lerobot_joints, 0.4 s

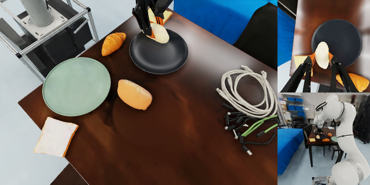R joints 14 -36 -86 8 -30 1, 734 215 39, 33 16 -93, 15 -98 -11, 60. Camera 1087 -282 633, -31 33 -89, 74 68 0
{"j1.pos": 14.4, "j2.pos": -35.6, "j3.pos": -86.3, "j4.pos": 8.2, "j5.pos": -30.1, "j6.pos": 1.4, "grip.pos": 42}

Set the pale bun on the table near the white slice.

{"j1.pos": 13.6, "j2.pos": -32.7, "j3.pos": -85.9, "j4.pos": 8.2, "j5.pos": -32.9, "j6.pos": 0.8, "grip.pos": 10}
